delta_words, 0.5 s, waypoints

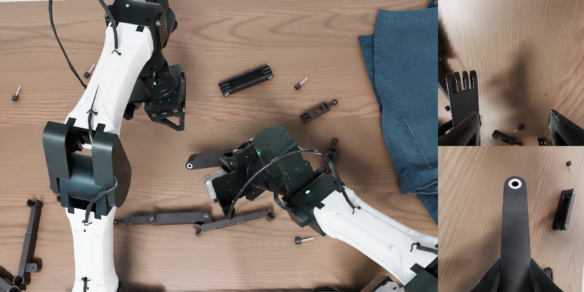R -5 795 255, -66 63 42, -24 -71 67, 19. L -96 770 340, 26 93 -27, -3 28 96, 52. Camera 907, -2 94 34, 100 2 0

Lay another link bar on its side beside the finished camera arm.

R left 60 down 34 near 20 tipnear 30 cw 2 tipleft 11 close 12 L left 4 down 2 tipleft 1
